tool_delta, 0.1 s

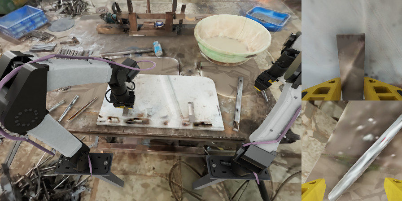R 537 576 482, 0 100 1, -85 1 -53, 68. L -129 563 364, 1 100 9, 100 0 -8, 24. Camera 607, -3 82 57, 100 3 0

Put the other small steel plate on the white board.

R501500513500500500501 L500501510500500500476
